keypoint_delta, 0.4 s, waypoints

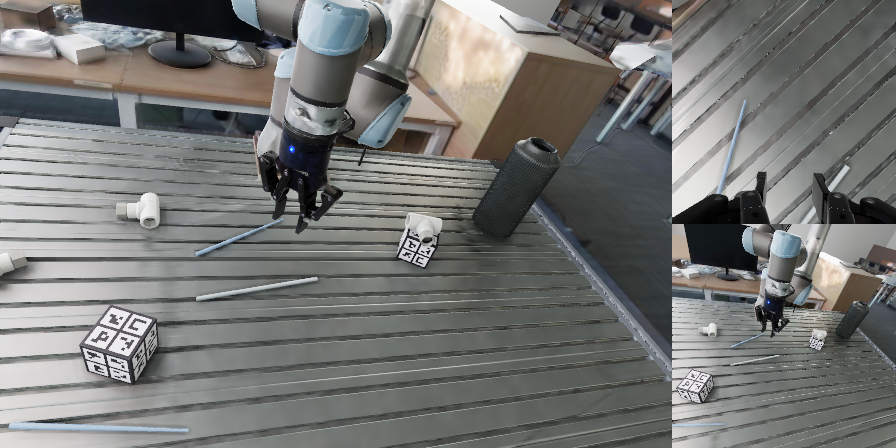R 29 431 499, 0 100 0, 85 0 -52, 40. Camera 519, 15 64 75, 97 -23 0

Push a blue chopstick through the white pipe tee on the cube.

R386519488506500515493500486
